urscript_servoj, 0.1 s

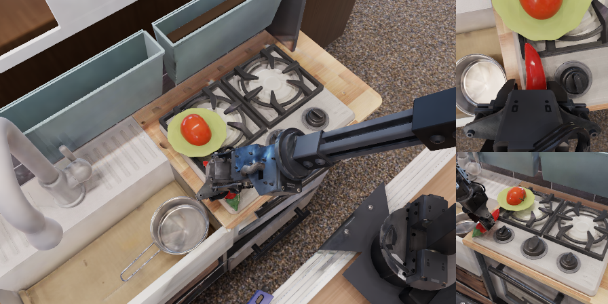R joints 34 6 43 -21 28 59, 242 122 26, 27 -4 -96, -17 -98 0, 37. Camera 84 252 550, 34 -29 -89, -65 -76 1
servoj([0.5873, 0.1108, 0.7475, -0.3616, 0.4895, 1.0360])
rq_move(89)

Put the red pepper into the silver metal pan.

servoj([0.5827, 0.1476, 0.7474, -0.3652, 0.4746, 1.0375])
rq_move(100)
